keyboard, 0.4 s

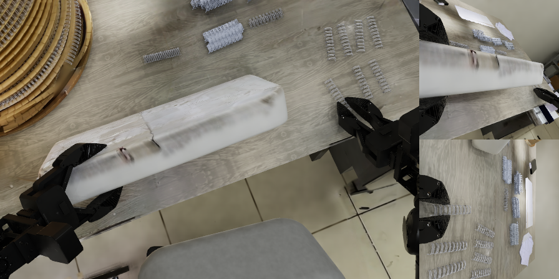R 255 843 315, -40 48 78, 89 1 45, 16. L -204 720 160, 55 53 65, 28 61 -74, 72. Camera 869, -4 96 27, 100 4 0

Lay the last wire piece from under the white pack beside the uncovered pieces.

R> d16 f21 w17 e7 x13 L> x27
